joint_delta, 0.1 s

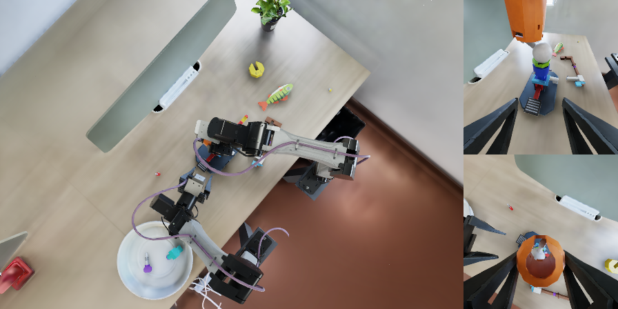R joints 27 97 95 -53 0 -2, 387 -17 264, 51 26 -82, 49 -87 3, 58. L joints 5 96 57 -31 63 67, 342 100 161, 24 -87 -43, -97 -26 -1, 63. Camera 240 50 1176, 7 -7 -100, -75 -66 0

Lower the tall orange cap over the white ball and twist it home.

R496514534476496498459 L500500500500500500499
